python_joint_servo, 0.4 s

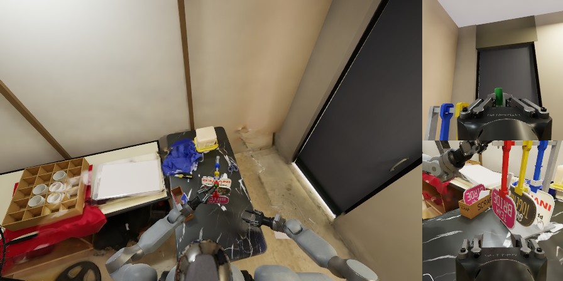R joints -48 8 -29 100 54 18 -34, 392 -237 190, 43 80 -42, 88 -47 0, 53. L joints 51 -54 18 -92 -46 -33 22, 498 -50 367, 47 -78 42, -86 -51 0, 15. Camera -47 -12 1398, 66 -1 -75, -1 -100 1
right.servo_j([-0.836, 0.135, -0.514, 1.738, 0.940, 0.316, -0.590])
right.gripper.move(0.053)
left.servo_j([0.885, -0.940, 0.306, -1.598, -0.807, -0.581, 0.376])
left.gripper.move(0.015)

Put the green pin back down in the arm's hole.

left.servo_j([0.930, -0.979, 0.239, -1.582, -0.781, -0.560, 0.423])
left.gripper.move(0.000)
